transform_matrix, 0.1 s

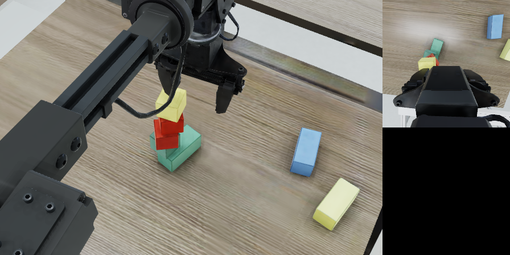R 297 33 173, 3 2 -100, 13 -99 -1, 51. Camera -12 -136 589, 51 29 -81, 50 -87 0
matrix: 0.991 0.128 0.028 0.297 0.128 -0.992 0.017 0.033 0.030 -0.013 -0.999 0.173; gripper: 0.051

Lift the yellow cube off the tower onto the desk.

matrix: 0.992 0.124 0.014 0.297 0.123 -0.992 0.008 0.046 0.015 -0.007 -1.000 0.175
